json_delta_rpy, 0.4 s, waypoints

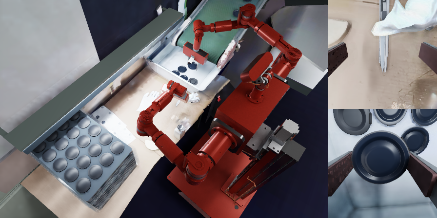R 500 -288 98, 8 -8 -99, 99 7 7, 66. L 414 -35 54, 9 -39 -92, -98 -22 0, 94. Camera -89 661 1281, 36 -40 -85, -74 -67 0

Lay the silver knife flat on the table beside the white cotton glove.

{"right": {"position": {"x": 0.1, "y": 0.1, "z": 0.2}, "grip": 0.59}, "left": {"position": {"x": 0.8, "y": -6.7, "z": -24.3}, "rotation": {"roll": 0.0, "pitch": 0.0, "yaw": -0.4}}}
